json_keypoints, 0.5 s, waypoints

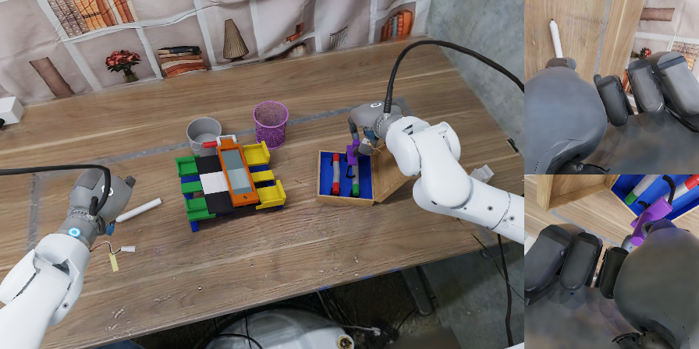R 535 -268 146, 6 -3 -100, -93 36 -7, 13, tips -31 -158 224, -28 -178 225, -10 -145 131, 11 -149 125, 27 -153 115. L 510 259 182, 48 25 -84, 83 -45 34, 33, tips -29 144 235, -29 185 235, -4 146 139, 19 148 135, 33 153 123. Camera 48 86 875, 53 -15 -83, -27 -96 0
{"right": {"points": [527.7, -264.3, 266.2, 550.3, -274.1, 147.6, 519.8, -262.3, 145.4], "thumb": [-31.4, -158.1, 223.8], "index": [-28.3, -178.2, 225.2], "middle": [-9.7, -144.7, 131.2], "ring": [10.7, -148.9, 125.2], "little": [27.3, -152.7, 114.7]}, "left": {"points": [452.5, 229.1, 282.5, 532.2, 247.2, 190.7, 488.0, 271.1, 172.6], "thumb": [-29.4, 143.6, 235.5], "index": [-28.7, 185.0, 235.2], "middle": [-3.8, 145.9, 139.3], "ring": [18.6, 147.9, 135.2], "little": [32.7, 152.7, 122.8]}}

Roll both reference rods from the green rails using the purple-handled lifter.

{"right": {"points": [524.8, -257.8, 248.9, 544.9, -268.0, 130.6, 526.6, -260.1, 128.6], "thumb": [-31.4, -158.0, 223.9], "index": [-28.3, -178.0, 225.1], "little": [27.2, -152.8, 114.6]}, "left": {"points": [452.8, 229.1, 282.7, 532.9, 247.0, 191.0, 487.5, 271.5, 172.5], "thumb": [-29.4, 143.7, 235.4], "index": [-28.5, 184.3, 235.0], "ring": [18.6, 147.8, 135.2]}}
